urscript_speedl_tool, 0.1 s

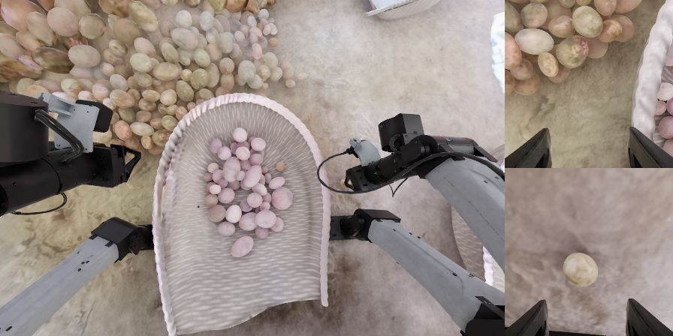R 327 511 97, 4 100 -1, 96 -3 28, 52. L -259 346 119, 6 85 52, 99 1 -12, 50. Camera 573, 2 97 25, 100 -3 0

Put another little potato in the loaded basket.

speedl(in_tool([-0.004, -0.003, 0.002, 0.00, 0.00, 0.00]), a=5) # right
rq_move(121) # right
speedl(in_tool([0.000, 0.000, 0.000, 0.00, 0.00, 0.00]), a=5) # left
rq_move(124) # left
